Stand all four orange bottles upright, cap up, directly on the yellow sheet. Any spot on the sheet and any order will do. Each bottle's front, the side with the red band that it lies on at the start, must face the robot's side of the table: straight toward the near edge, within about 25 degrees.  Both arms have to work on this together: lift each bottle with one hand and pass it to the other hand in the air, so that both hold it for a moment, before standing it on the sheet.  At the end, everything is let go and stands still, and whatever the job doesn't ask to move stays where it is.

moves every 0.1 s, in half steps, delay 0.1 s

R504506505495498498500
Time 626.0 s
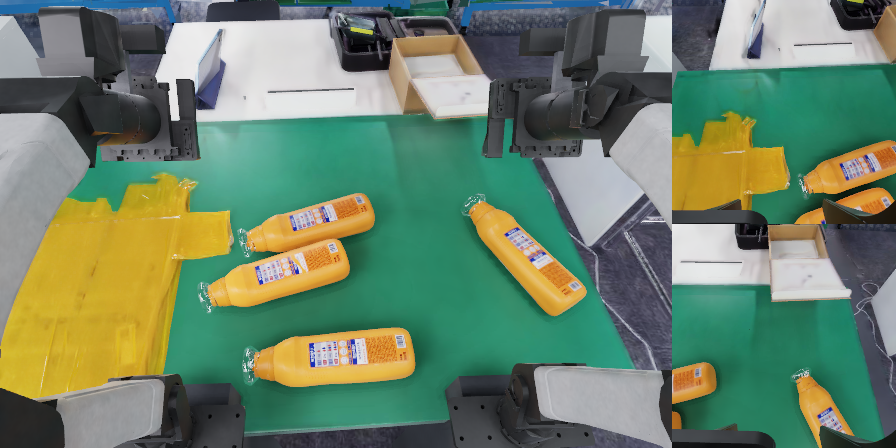C554 R568609362499568573600500502074 L440605357500566575600500501074

R509514511491496495500
R517532523480492489500
R526556530469488483500
R535576535461484480500
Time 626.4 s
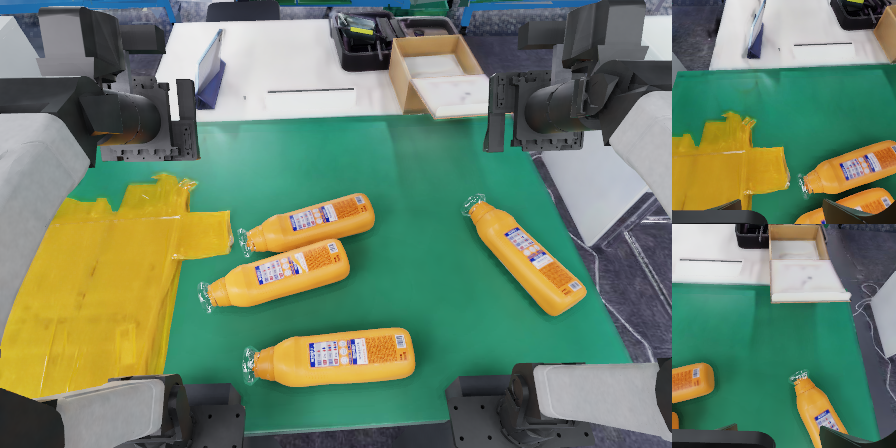C554 R569609364499571571600497504074 L440605357499566575600500501074

R540582537460480478500
R542582536461478480500
R541584534459476481500
R529564522470480487500
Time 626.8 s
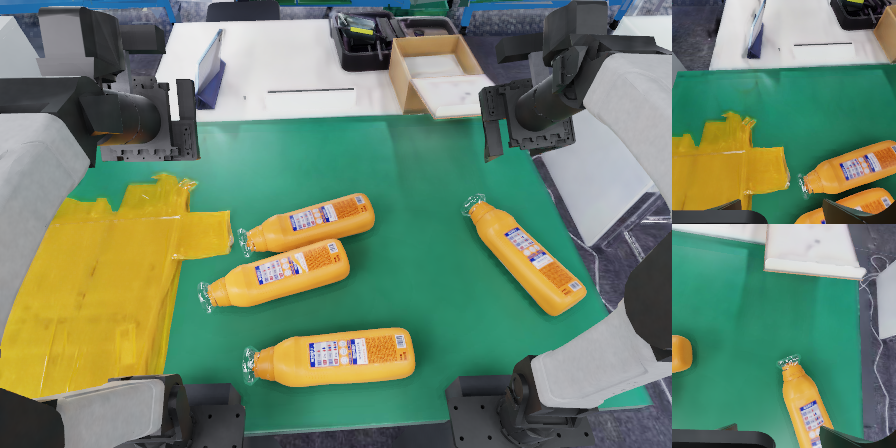C554 R575620369502584554599490513074 L440605357499566575600500501074

R529568522471480489500
R534572518469480489500
R530568519473482492500
R531582511467480495500
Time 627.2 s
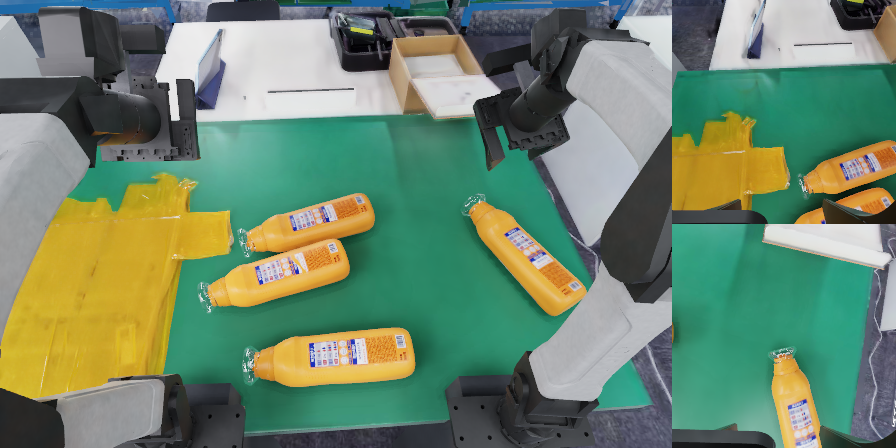C554 R579629374502591542596487523074 L440605357499566575600500501074

R531586511465478496500
R530580513470480496500
R529590507470480496500
R528594503469480498500
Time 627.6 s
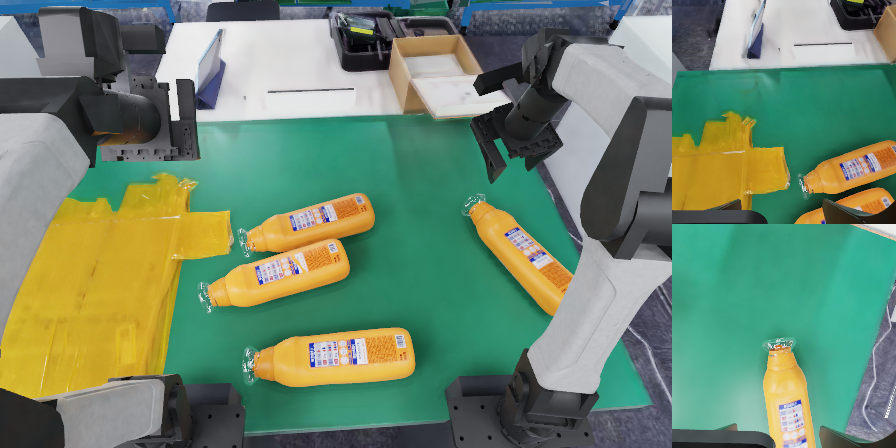C554 R584639376502596529594488533074 L440605357499566575600500501074

R528592503469480498500
R525594498471482499500
R520586496477484502500
R516576493481486502500
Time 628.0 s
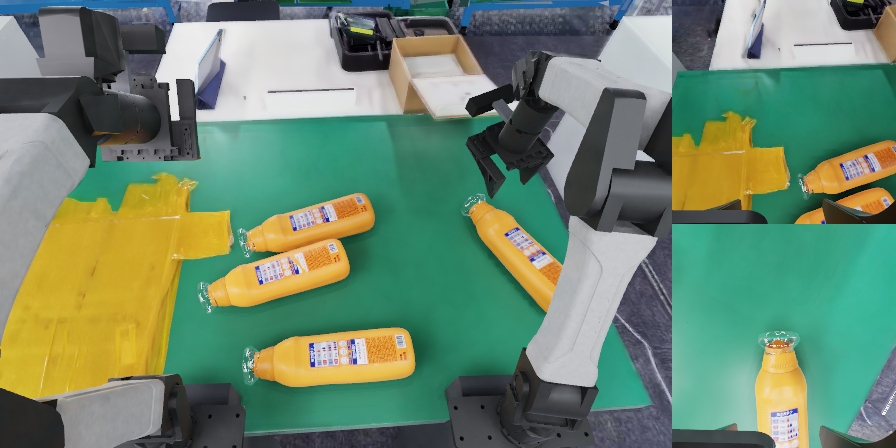C554 R588651377501599516590492542074 L440605357499566575600500501074

R514560496486490502500
R503550503490492502500
R497546508493494503500
R493544510495496504500
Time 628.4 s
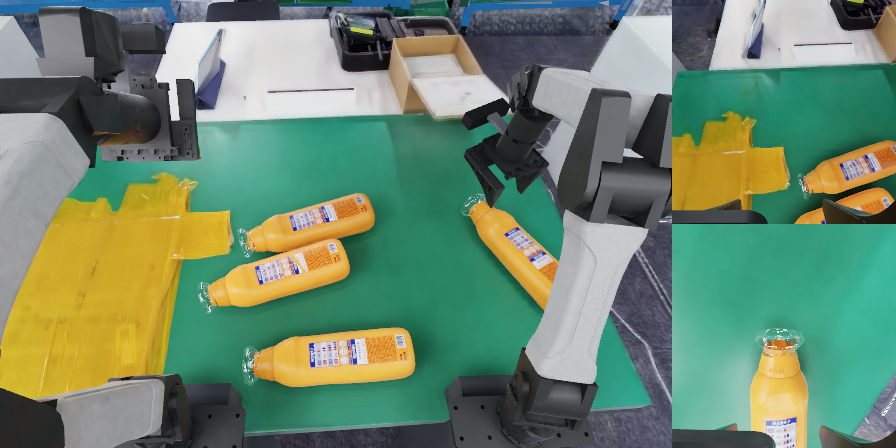C554 R589657378500599512589494546074 L440605357499566575600500501074

R492544506493496505500
R492542501493496505500
R490540502493496505500
R489538505493496505500
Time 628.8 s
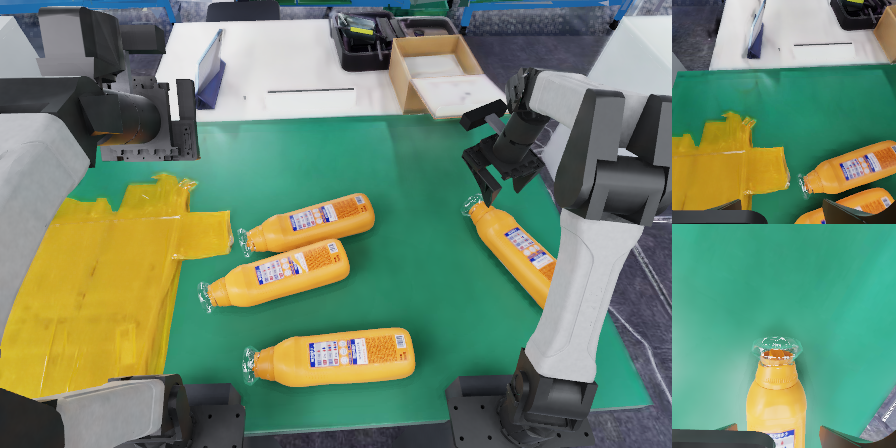C554 R589659380499599513589495546074 L440605357499566575600500501074

R489538505493496505500
R489536500493498503500
R489534496493498503500
R491530495493498503500
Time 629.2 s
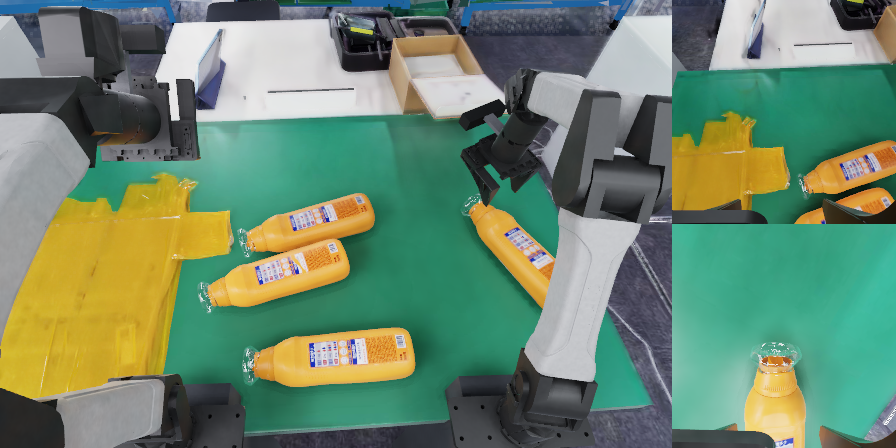C554 R589661381498599513589495546074 L440605357499566575600500501074

R491530495493498503500
R490530493493498503500
R490530493493498503500
R492530492492498501500
R492530491492498501500
R492530491492498501500
R492530491492498501500
R492530491492498501500
R492530491490498502500
R492528491492498501500
R494520492495498502500
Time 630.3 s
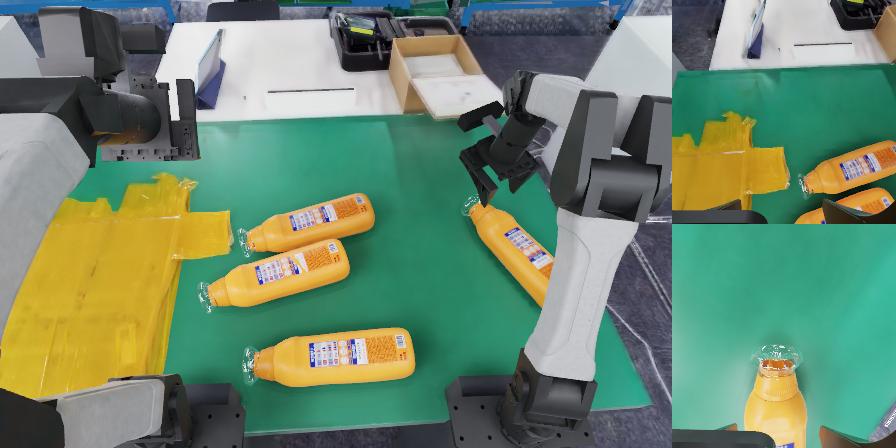C554 R588662381498599513588496547074 L440605357499566575600500501074

R496510495
R498510495
R497508493
R497508493
R497508493
R497508493
R497508493
R497508493
R497510493
R497508493
R497508493
R499526494494498501500 L506506504504502500500
R499544494492496501500 L512512508511504500500
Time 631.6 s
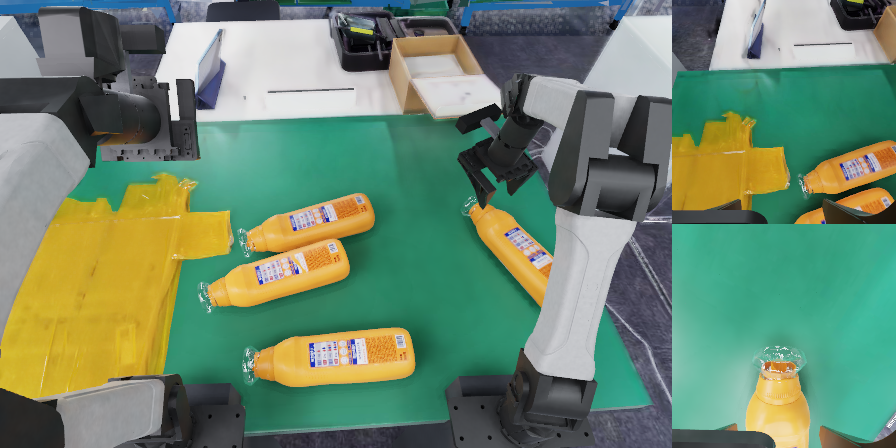C554 R588663381497599512588497547074 L440605357499565576600500501074

R499566492487496501500 L525528507518510496500
R498578490486496502500 L537554499518514496500
R497574493489496500500 L551568493522520495500
R497564497494496501500 L561574489524524494500
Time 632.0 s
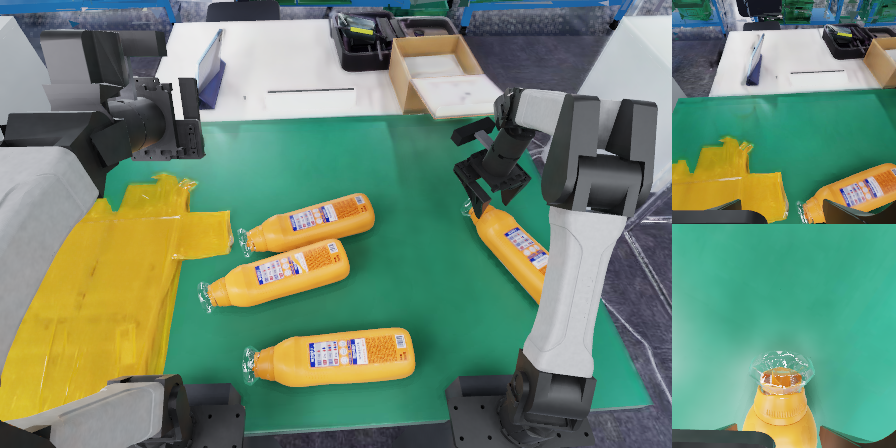C554 R588673381497600507588499548074 L442605361502551586600500498074

R497550497494498501500 L563574479524526494500
R496548491492498501500 L566576476522526495500
R496546491494498501500 L567576468522526495500
R496538495 L566576462522526495500
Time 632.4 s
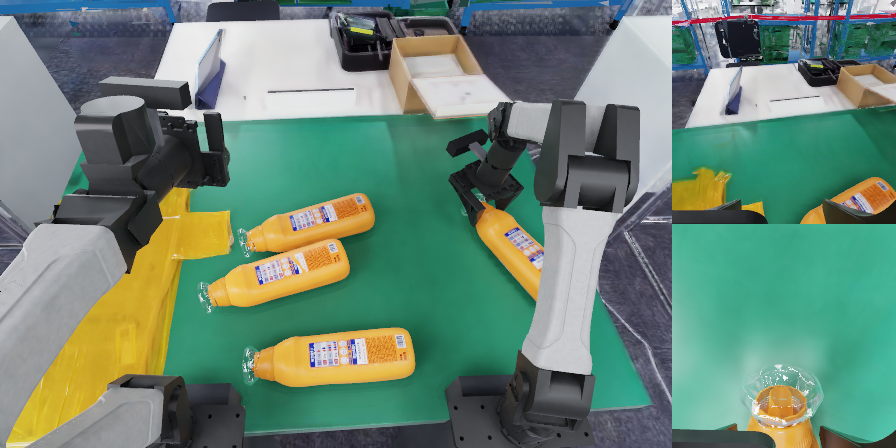C554 R588680381496600505588500548074 L451611361513530595599500487074

R497524493 L566574456520524496500
R496520486494498501500 L567572453518522496500
R497518484492498501460 L565564469512518497500
R495518485492498501460 L559560485504512498500
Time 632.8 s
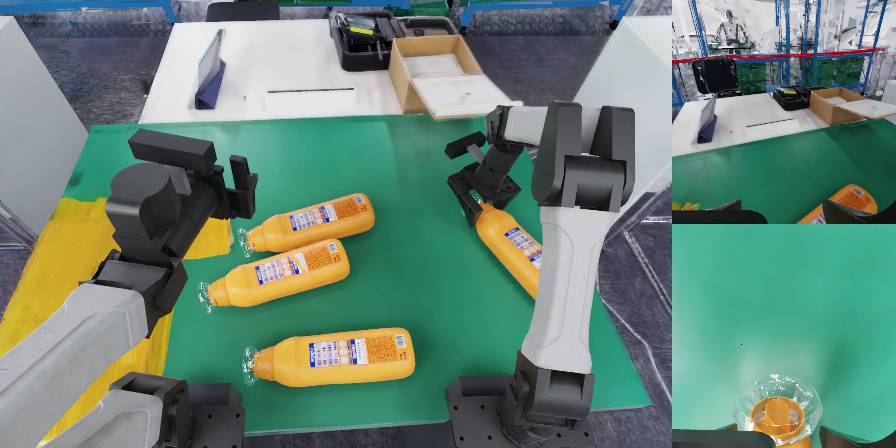C554 R587682383497600507588500548067 L462616357526510596596501473074

R496514486494498501460 L538552512496504500500
R499514487494498501460 L520554526488500503500
R499494487494498501460 L507548525488496503500
R499476487494498501460 L508526523492498501500
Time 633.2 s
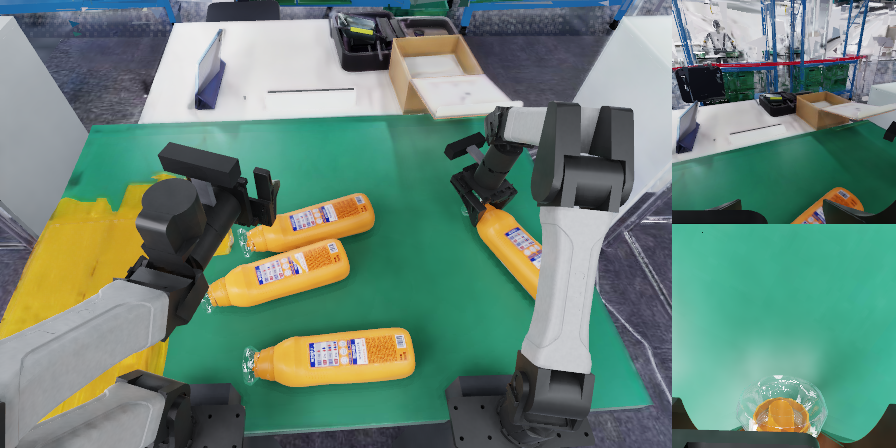C554 R587683382496600506588500548053 L469622359531508595595501469074

R494448501498500501490 L506506515
R491422519507500501490 L506500508
R490408537515500500490 L504502505
R477396547522500501490 L503504503
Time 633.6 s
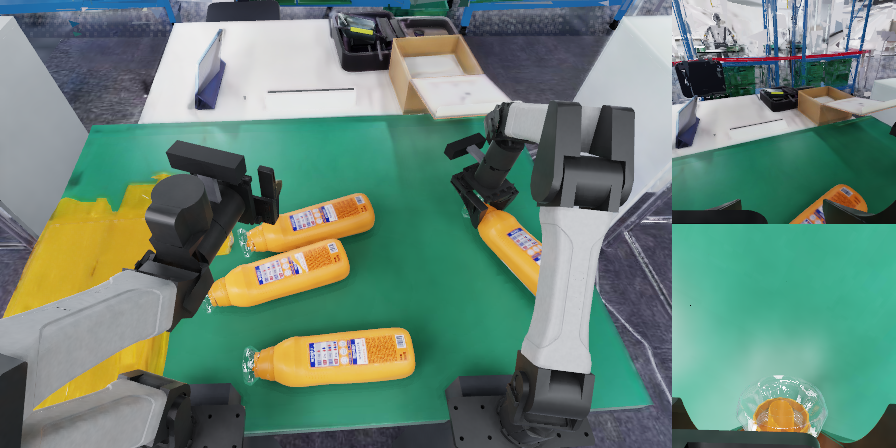C554 R586679380495600501587504549053 L469623361530509595595501470074

R468384551528500503490 L503504503
R460376557531502506490 L503504503
R468394547527504506490 L503504503
R466400543527504508490 L503504503
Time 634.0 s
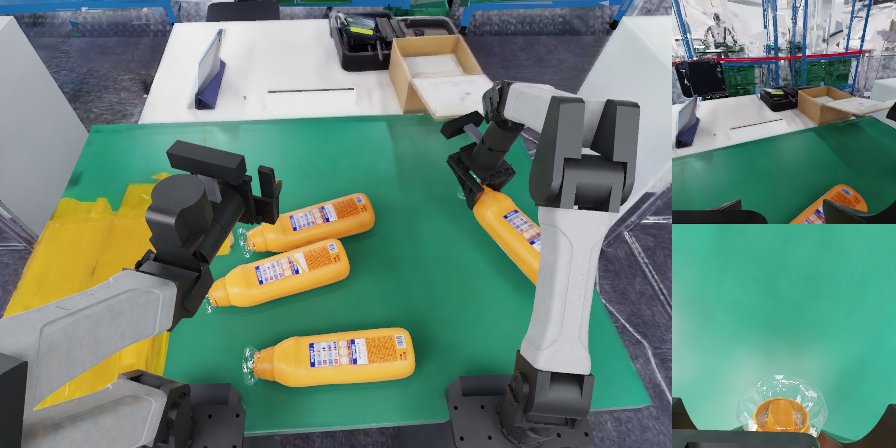C554 R581669386492599509586502551053 L469623361530509595595501470074

R460402539528504509490 L503504503
R451394543529504511490 L503504503
R459400542528504509490 L503504501
R456396543531504511490 L504502500
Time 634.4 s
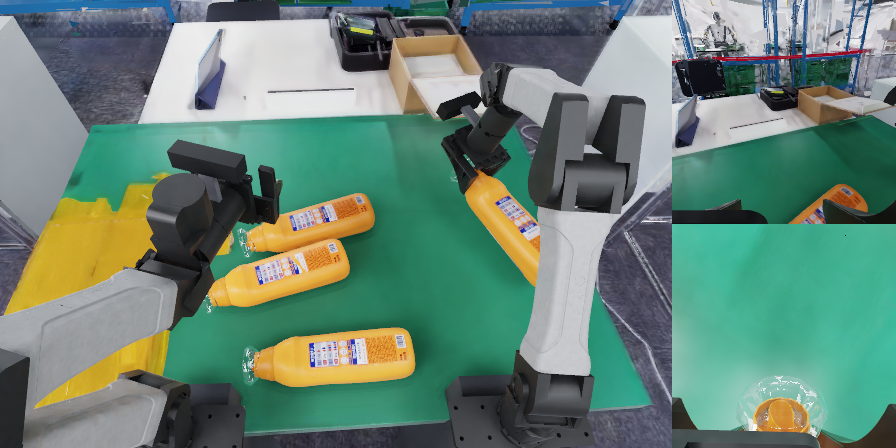C554 R574660392487597518586502551053 L469624361530510595595501470074

R452394541531504511490
R445390544532502514490
R453400538529502511490
R450396535530502513490
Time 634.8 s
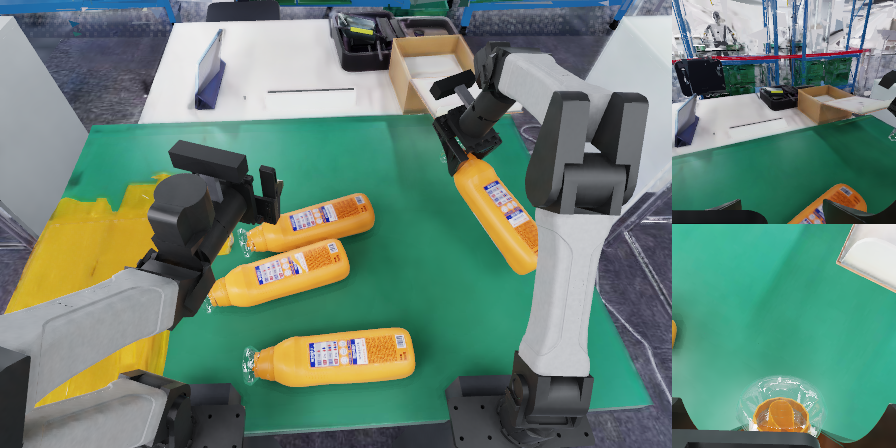C554 R568654396483595526586501551053 L470624361530510595595501470074

R447394534531502515490
R440388537534500518490
R450396531528500514490
R448392525529500516490
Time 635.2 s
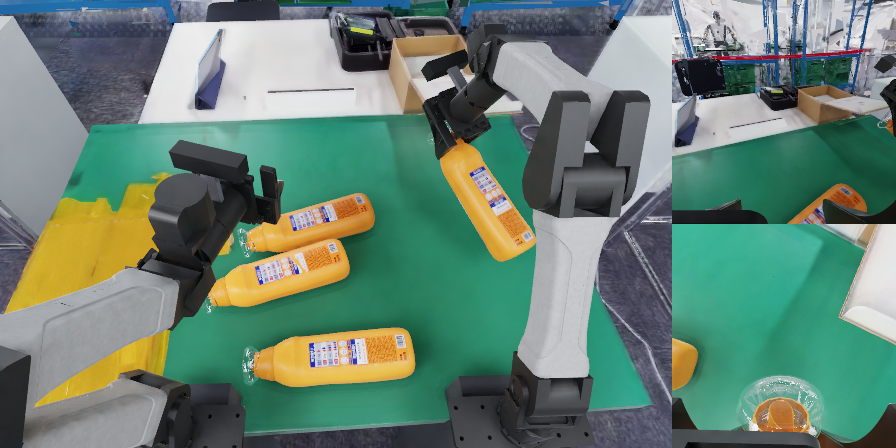C554 R560646401476590536585502552053 L470624361530510595595501470074

R443392525530500518490
R434386524531498521490
R446398515525498517490
R442396512526498519490
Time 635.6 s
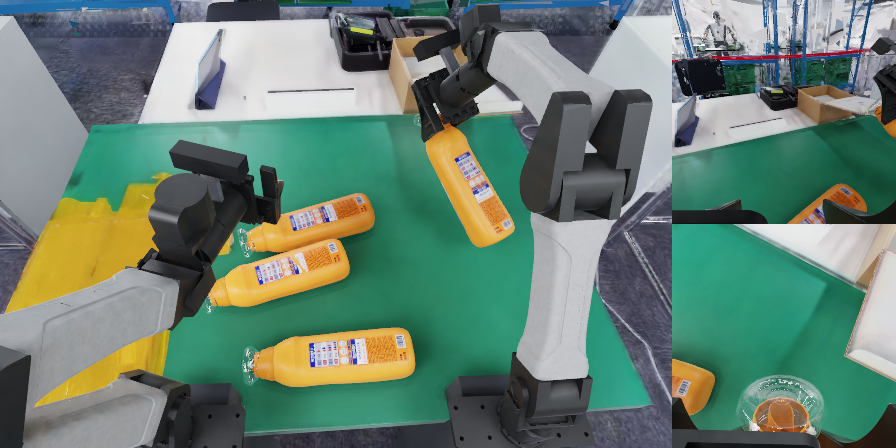C554 R551639405469584544584502554053 L470624361530510595595501470074

R440392513529496520490
R431384513532496523490
R444398503525496517490
R441404495521494519490
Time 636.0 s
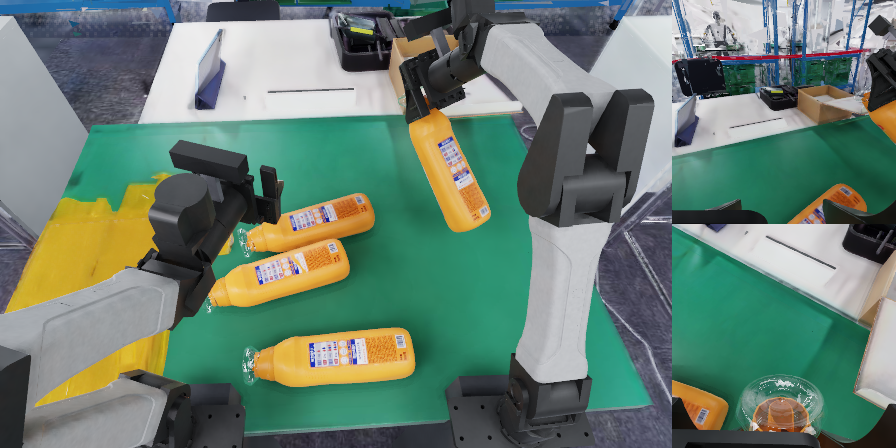C554 R541630409461575553582502557053 L470624361530510595595501470074

R440412492520494522490
R430410494522492525490
R444420483515494520490
R441420476516492521490
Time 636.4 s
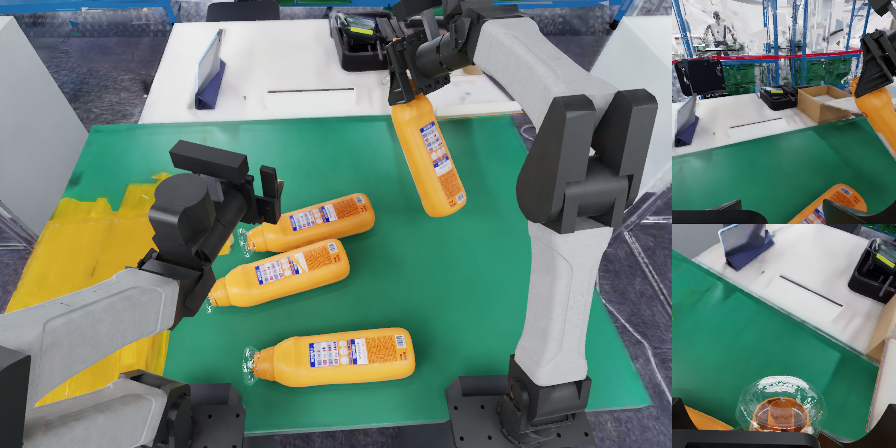C554 R531622412452565558579503561053 L470624361530510595595501470074

R438420477519490522490
R430416474519488524490
R446428471513490520490
R444428466513488520490
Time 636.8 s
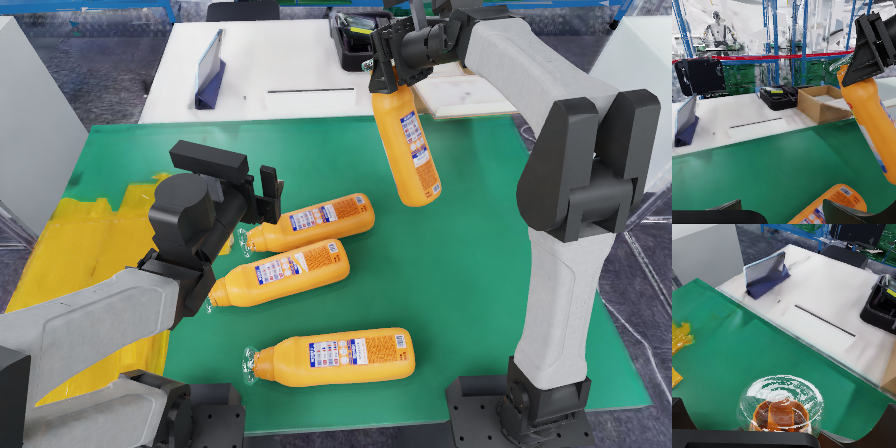C554 R521615412443555561575505566053 L470624361530510595595501470074

R440426463515488524490
R430420461518486525490
R423420449517482528490
R422420442517480528490
